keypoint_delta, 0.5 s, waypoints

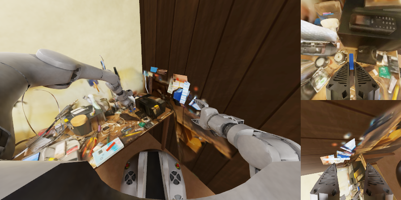R 276 316 423, 0 35 94, -1 94 -35, 119. L -184 506 673, 23 93 30, 79 0 -62, 17. Base. Camera 573, 0 50 87, 100 0 0

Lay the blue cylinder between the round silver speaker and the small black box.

L499503499496501502505501495 B500500500
